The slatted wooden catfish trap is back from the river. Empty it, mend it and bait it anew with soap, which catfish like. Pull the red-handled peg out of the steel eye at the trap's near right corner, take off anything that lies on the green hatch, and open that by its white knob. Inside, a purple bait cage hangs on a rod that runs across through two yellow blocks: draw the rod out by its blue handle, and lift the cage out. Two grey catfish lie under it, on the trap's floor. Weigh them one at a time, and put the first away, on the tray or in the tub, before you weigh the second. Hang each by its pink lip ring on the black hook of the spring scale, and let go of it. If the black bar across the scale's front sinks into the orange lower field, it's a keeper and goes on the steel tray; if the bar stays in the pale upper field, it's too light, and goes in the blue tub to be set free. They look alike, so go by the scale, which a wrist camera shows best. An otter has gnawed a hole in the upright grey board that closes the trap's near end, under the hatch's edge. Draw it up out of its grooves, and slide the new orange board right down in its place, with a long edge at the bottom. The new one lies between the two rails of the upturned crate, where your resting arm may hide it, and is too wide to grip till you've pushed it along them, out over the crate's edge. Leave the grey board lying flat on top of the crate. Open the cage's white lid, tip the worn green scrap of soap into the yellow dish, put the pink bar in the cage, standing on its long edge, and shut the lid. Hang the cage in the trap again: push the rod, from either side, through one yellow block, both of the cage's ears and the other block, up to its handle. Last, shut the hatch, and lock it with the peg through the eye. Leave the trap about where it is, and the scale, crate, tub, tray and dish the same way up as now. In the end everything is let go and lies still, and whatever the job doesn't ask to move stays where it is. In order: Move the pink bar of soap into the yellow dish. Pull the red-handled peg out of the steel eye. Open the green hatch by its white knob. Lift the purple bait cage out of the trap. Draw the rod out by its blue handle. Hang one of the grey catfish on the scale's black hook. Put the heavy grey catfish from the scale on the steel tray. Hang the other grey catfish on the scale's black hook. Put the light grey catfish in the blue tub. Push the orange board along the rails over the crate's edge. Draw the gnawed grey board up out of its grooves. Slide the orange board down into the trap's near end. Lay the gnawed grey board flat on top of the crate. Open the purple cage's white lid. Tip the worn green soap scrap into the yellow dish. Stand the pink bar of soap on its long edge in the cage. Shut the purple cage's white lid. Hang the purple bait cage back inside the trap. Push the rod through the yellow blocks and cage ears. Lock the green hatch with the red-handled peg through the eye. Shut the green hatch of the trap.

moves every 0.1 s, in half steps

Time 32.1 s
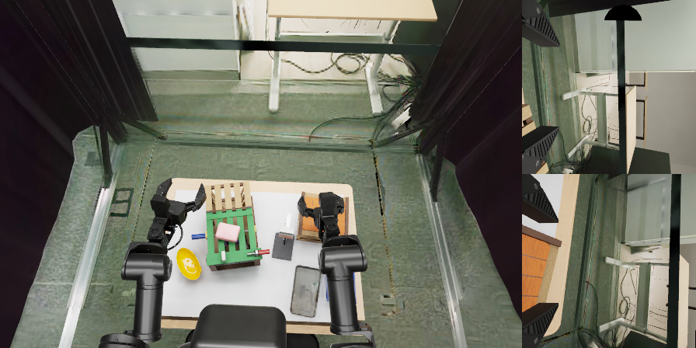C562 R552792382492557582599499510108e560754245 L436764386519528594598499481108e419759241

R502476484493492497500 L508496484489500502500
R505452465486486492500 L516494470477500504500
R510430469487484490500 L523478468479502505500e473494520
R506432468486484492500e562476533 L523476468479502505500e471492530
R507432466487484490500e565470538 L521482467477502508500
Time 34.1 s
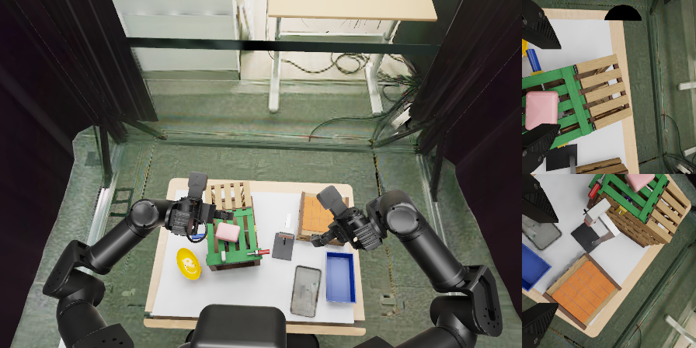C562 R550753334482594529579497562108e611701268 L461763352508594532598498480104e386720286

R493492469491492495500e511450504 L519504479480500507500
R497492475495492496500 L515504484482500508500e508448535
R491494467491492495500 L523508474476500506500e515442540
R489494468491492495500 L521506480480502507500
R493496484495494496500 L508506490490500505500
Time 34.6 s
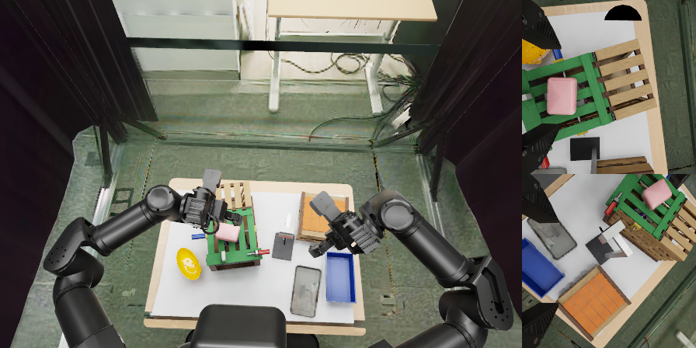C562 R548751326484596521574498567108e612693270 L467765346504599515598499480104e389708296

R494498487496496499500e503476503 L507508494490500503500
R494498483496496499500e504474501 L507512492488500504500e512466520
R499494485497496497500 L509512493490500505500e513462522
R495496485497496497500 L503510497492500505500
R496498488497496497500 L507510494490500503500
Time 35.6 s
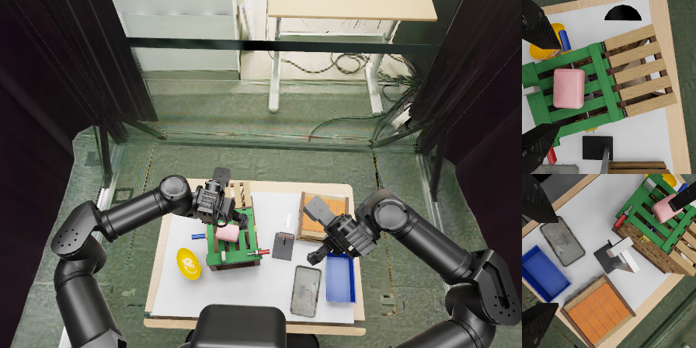C562 R546750320485598515570500571108e612686271 L470769343500600500598500480104e395698302

hold
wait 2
L501530498500502500500
L503560497500506500500
L499568491497506501500
L498554493e507498505
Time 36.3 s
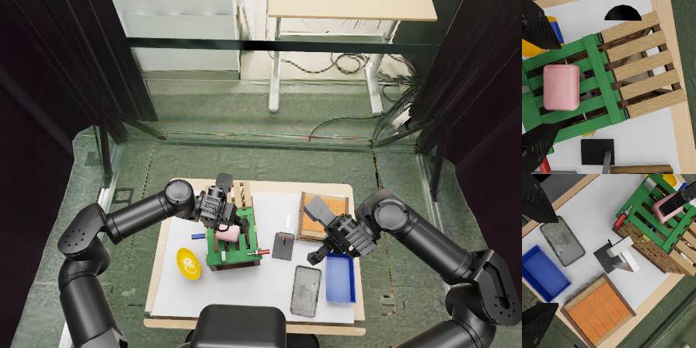C562 R546750321485598515570500571108e612686271 L471779342501600500597499477104e396701302

L499544497500502500500e507492505
Re503484499 L495538502
Re503482499 L496536499
R501496503 L499522497497500501460
L499508497497500501460
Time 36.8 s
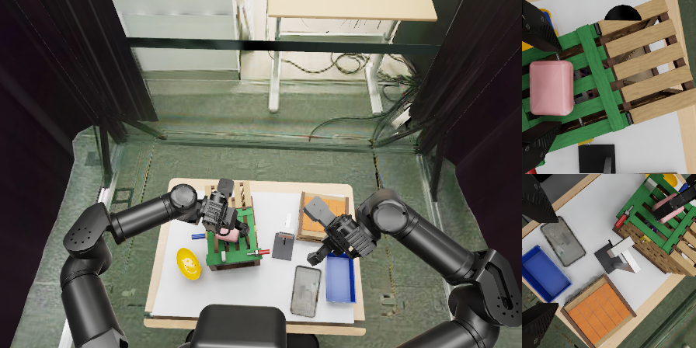C562 R546750320485598515570500571108e612684270 L471786342500600500597500476090e397701303

L498502499500500500460
L498502499500500500460
L498500499500500500460
L501500498500500500460
L501502498500500500460
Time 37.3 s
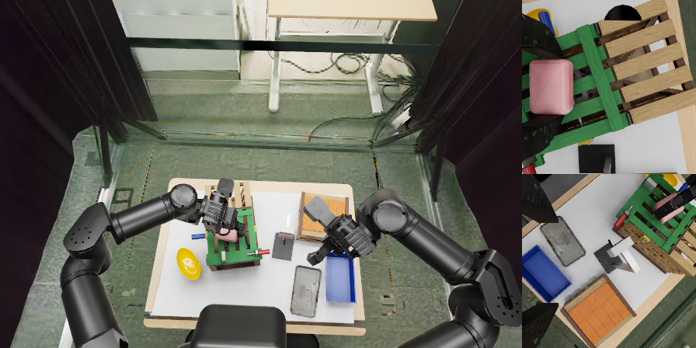C562 R546750320485598515570500571108e612684270 L471786342500600500597500476079e397701303

L496472494
L492442493500502500490
L496436500e485456501
L477462482503508499490e469462490
L452486462502512501490
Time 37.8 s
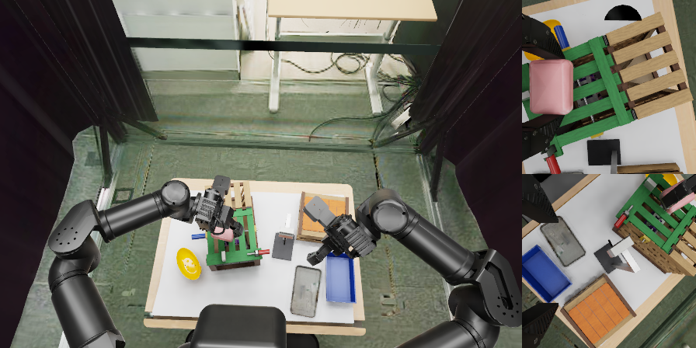C562 R546750320485598515570500571108e612684270 L469776340501600500597499474079e393695302

Re501484498 L448498456499512502490
Re501482498 L453498454500512500490
R505496504 L450498453500512500490
R502498501 L448500452500512500490
R482504497501490496485 L448500452500512500490
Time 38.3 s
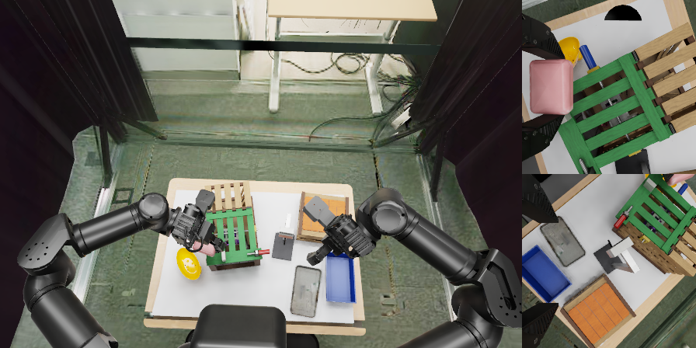C562 R545750320486598515570499572107e612682271 L453776327500600500593500463079e379693292

R462510494504480491485 L447500449500512500490e455486457
R452510492502476488487 L449502450500512500490e457486456
R450510489502476490479e465480546 L450508453500514500490
R450510491504476489484e463476546 L450516453500514500490
R457508494506478490488 L455518457500512500490
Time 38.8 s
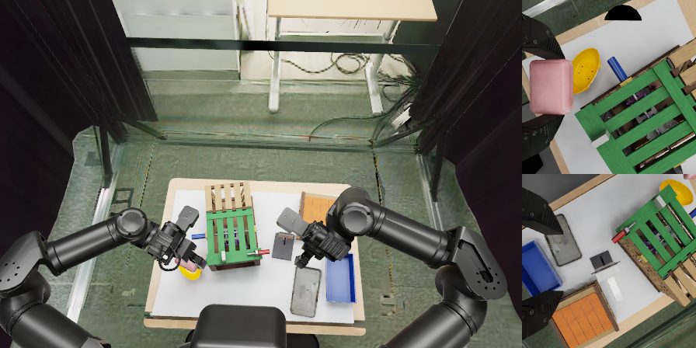C562 R533753318492598516554491584081e604679282 L440779315500600500588500453079e369692281

R453510493504478491480 L460530459500512500490
R453512495504476489484 L461542461500512500490
R455512495504478491488 L466540461497512501490
R458514497502478490488e451474539 L471546465497512501490
R458516499504478489492e446470539 L470554467500512500490
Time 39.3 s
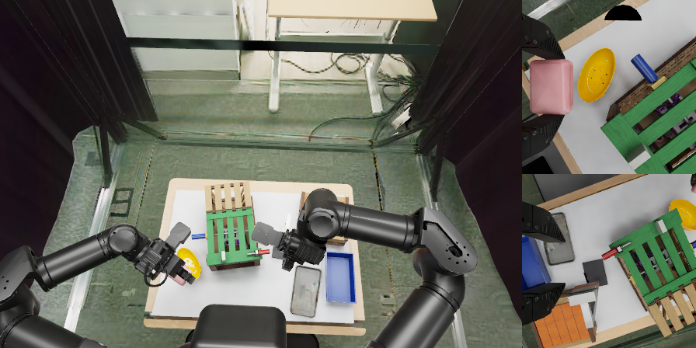C562 R522756317497598517535485592060e592676293 L431789308500600501583501444079e365694273

R459514501507478488494 L469558464498512499490
R460520499504478489500 L470558462498512499490
R458522503504478489500 L469558464497512501490
R457524500502478490500e437484529 L470558462497510501490
R457526500502476490500e436480527 L476562467498510499490
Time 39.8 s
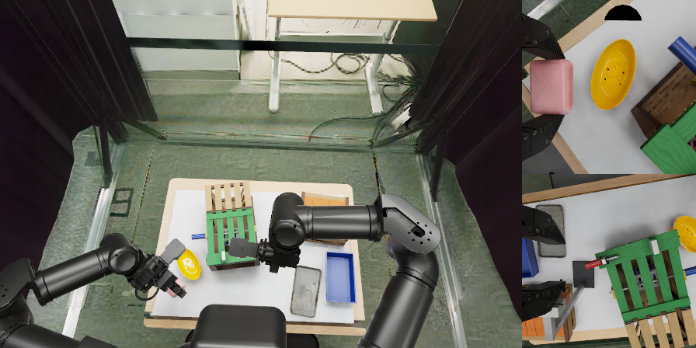C562 R510761317502598521514479597056e577673301 L423804301500600501576501435079e362697267

R461522506506476490500 L481564471498508499490
R464522503504480489500 L484558475497506501490
R478516500500488494500 L488536482
R488516504501490496500e473478504 L495532492
R490518509502490494500e473472503 L498534499
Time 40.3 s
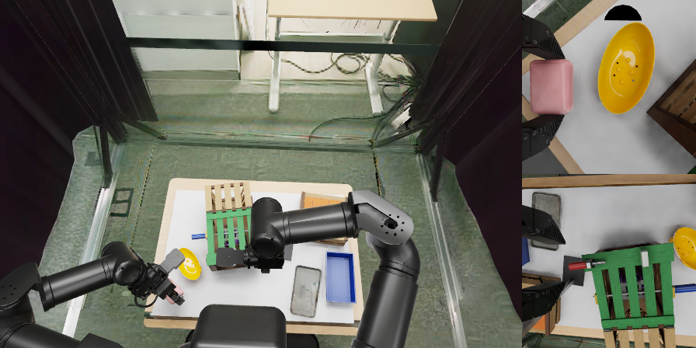C562 R504766318505597523500477597056e566672305 L420815297500600501574500433079e363700267

R494514510503488493500 L498534495
R493514506501492496500 L498528495
R494512504501494498500e483482500 L497524497e503518497
R495510502501494498500e481472499 L497518497e501516496
R499504508504494495500 L499516497
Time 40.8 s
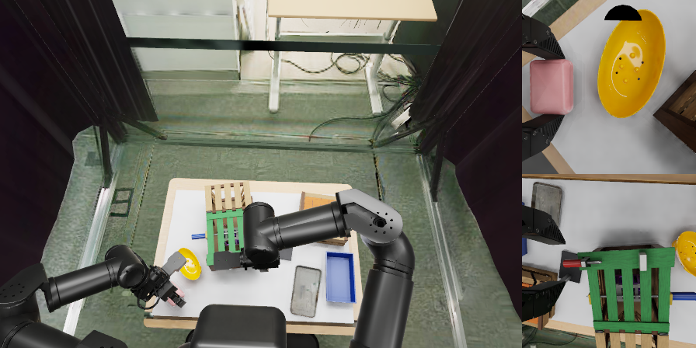C562 R502769319506596526492475596056e561668305 L420822296500600500574500433079e364704267

R498508506501496496500 L500514500
R496508505501496498500 L500516500
R499508504501496498500e486482499 L499516497
R498506499e488480498 L499510497500500500523
R502498505 L499506497500500500523
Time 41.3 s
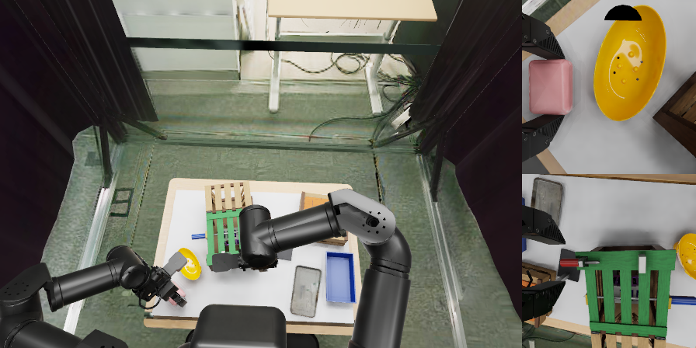C562 R502771320507596527488474596056e558665305 L420825297500600500574500433086e365705268

L498504495500500500520
L499500497500500500509
hold
hold
hold
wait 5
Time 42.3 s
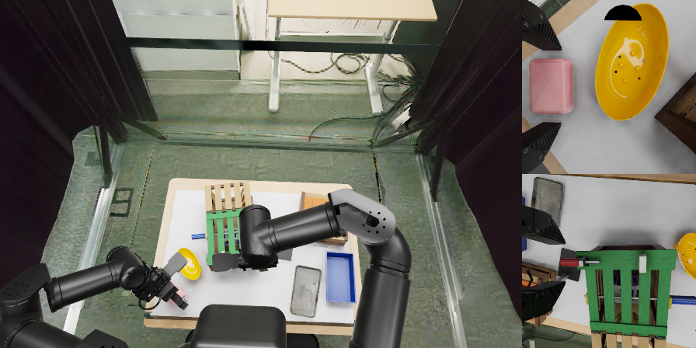C562 R502771320507596527488474596056e558666305 L420825296500600500574500433101e364705268

hold
R500516504498502495489
R503532508495502490489
R503542508494502487482
R503542508494502487487
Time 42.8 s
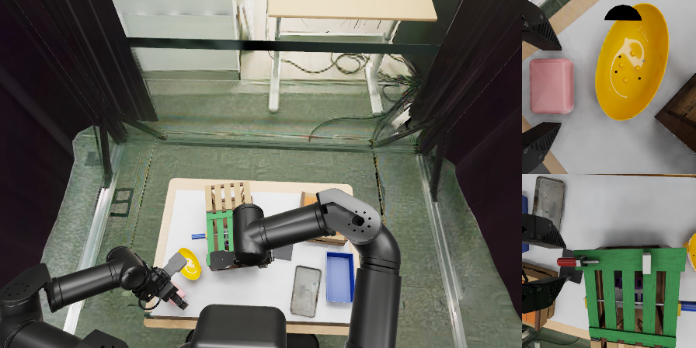C562 R502776322514596524488477597041e553668306 L420825296500600500574500433101e364705268

R503538508497502490488
R506536507498502493493e473512503
R507534505e484510502
R506530507
R504520501498500499468
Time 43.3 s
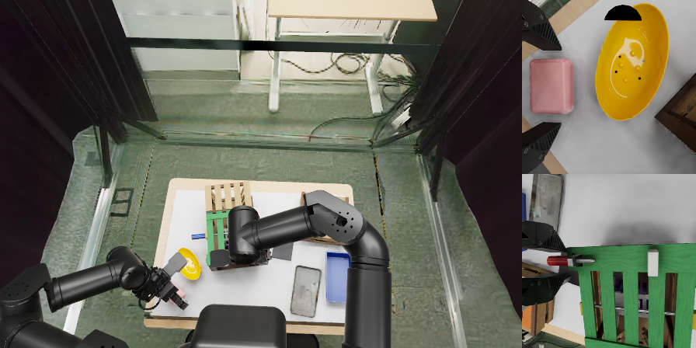C562 R503784324519596523488479597028e548672307 L420825296500600500574500433101e364705268

R501510496498500499468
R499504502500500500478
R500502500500502500485
R500502500500500500485
R500504500500500500485
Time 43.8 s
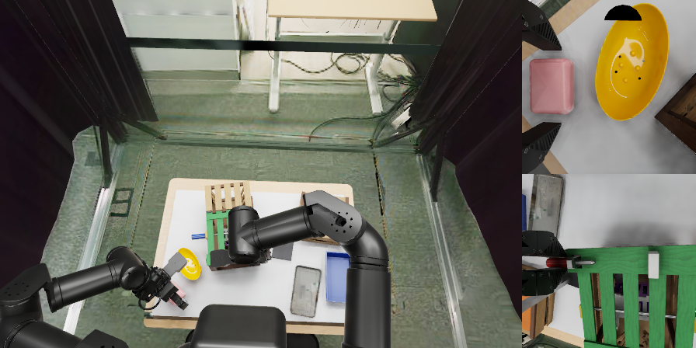C562 R503784324519596522488480597016e548672307 L420825296500600500574500433101e364705268

R514502501
R529502503
R537502504
R531502503
R525502503
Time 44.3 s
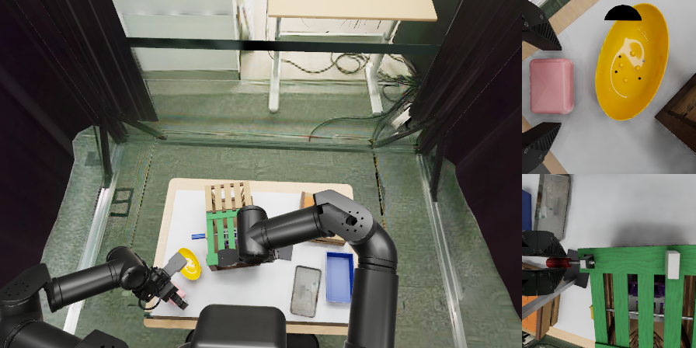C562 R509784325519596522488480597016e553671307 L420825296500600500574500433101e364705268

R516502502
R514502501
R514502501
R516502502
R518502503
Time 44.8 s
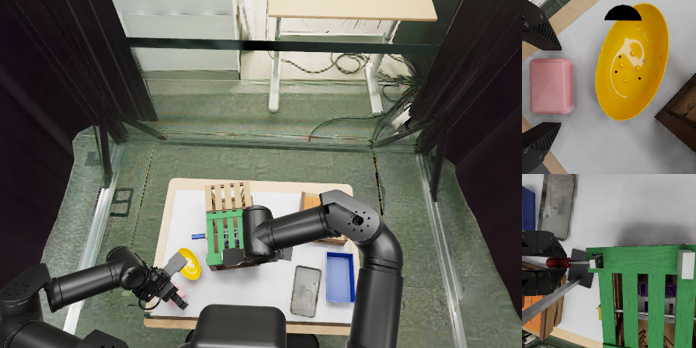C562 R512784325519596523488480597016e556671306 L420825296500600500574500433101e364705268

R517502500
R509502499
hold
hold
hold
R503500469
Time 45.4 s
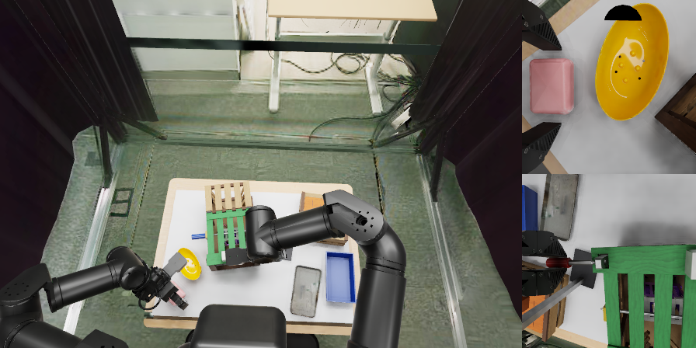C562 R514784325519596523488479597016e558671306 L420825296500600500574500433101e364705268

R506500440
R503502448
R500522457493500502490
R497542452489502500490
R501536460490502498490
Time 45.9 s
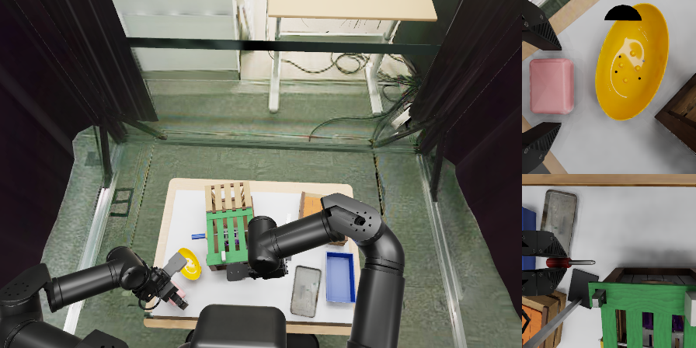C562 R515789312519596518489483598016e558675307 L420825296500600500574500433101e364705268

R497542469490502498490
R492556471486504499490
R494562466484504498490
R494562470487504499490
R494568470487502499490
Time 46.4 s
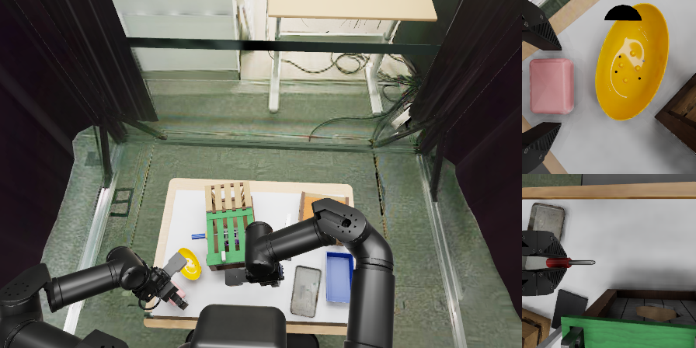C562 R514801306520598508491493599016e554683307 L420825296500600500574500433101e364705268

R496562471487502499490e491562496
R498564478492502499490e494566493
R496570483
R496566483
R501548487 L500470500
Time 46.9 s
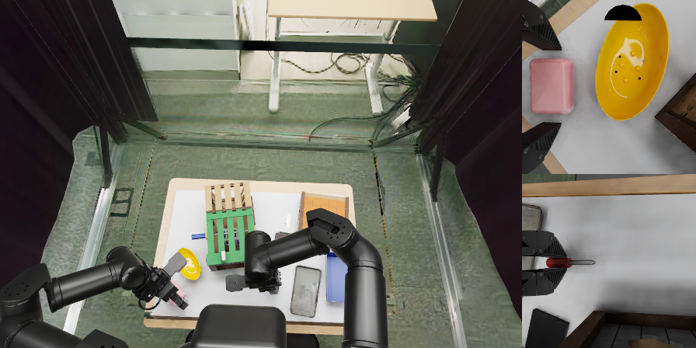C562 R513817302520598503492499600016e552697306 L420825296500600500574500433101e364705268

R501534492e502538490 L500440500
R500528496e504536491 L502428511
R497516492496502500519 L510428513505496498492
R497504497498502499519 L515426510507492498492
R498502499500500500516 L516432508507492498494
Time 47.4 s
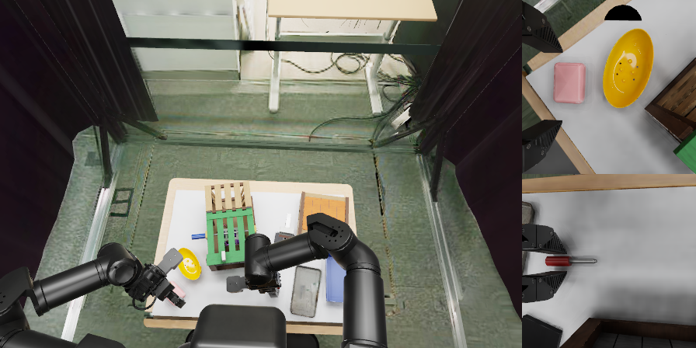C562 R513823302521598502492500600027e552703304 L421808295500600501576500436096e361698263

R497502497500500500507 L524436511512488496480
Re506512496 L531436510515482495482
Re506512496 L532440506512482496486
L533440509512482496477
L535436509515480495481
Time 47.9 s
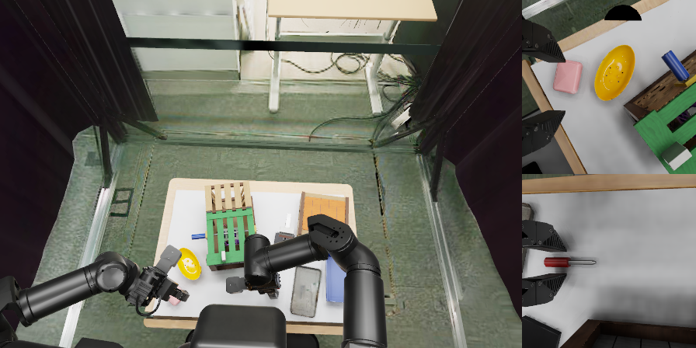C562 R513823301521598502492500600034e552704304 L428793296502599511585504448073e358694257

L533440509515482495486
R502458501 L543436510516478493477
R504414501499500502500 L553426514518472492480
R506408511500500511507 L556440515517474494483
R513422516501500515507 L557456518515480495491
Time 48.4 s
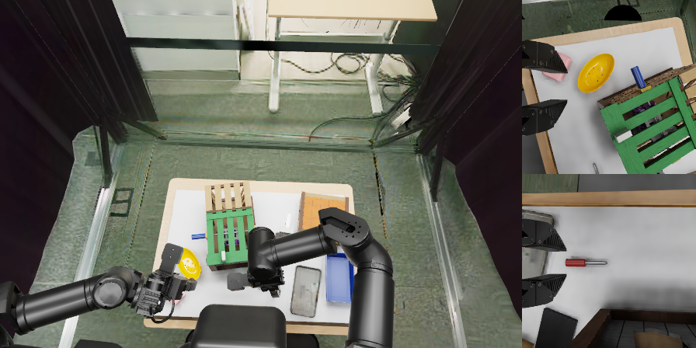C562 R514811301518598501492500600035e558697305 L438776300502596526595506470041e357692254

R522434511501500515506 L555468513513482494500
R519434512500500517510 L556476515510482495500
R524432511499500519508e584432477 L561482519510482495500
R523432513502500518506e582434470 L562484522511482494500e541558565
R528434511500500517510 L561490519511482494500e551542578
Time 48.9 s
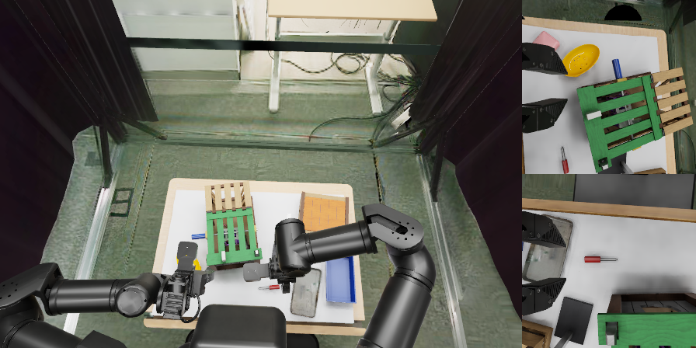C562 R519794303503600500492500600047e579682300 L452769306499593537599506488037e364702269

R527436508500500517508 L562490524511480494500
R526440510501500515506 L552492520510484497500
R516462504500500511500 L525492518510490502500e575422604
R513470505501502509508 L511508515509494504500e567446571
R513470501499500508508 L514518514506492500500
